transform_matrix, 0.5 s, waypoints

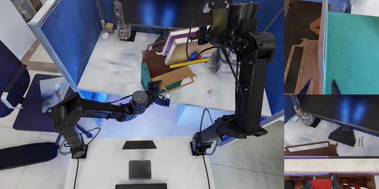R 329 -237 465, 84 22 -50, 24 -97 -3, 20. L 279 -107 206, 80 -60 -6, -10 -4 -99, 23. Camera -164 0 858, 50 -2 -86, -3 -100 1
right matrix: 0.495 0.239 0.835 0.329 0.093 -0.970 0.223 -0.237 0.864 -0.033 -0.503 0.465; gripper: 0.020
left matrix: -0.590 -0.105 0.801 0.279 -0.802 -0.043 -0.596 -0.107 0.097 -0.994 -0.059 0.206; gripper: 0.023

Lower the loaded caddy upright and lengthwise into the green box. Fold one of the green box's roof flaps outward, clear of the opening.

right matrix: 0.384 0.385 0.839 0.354 0.156 -0.923 0.352 -0.167 0.910 -0.004 -0.414 0.473; gripper: 0.000
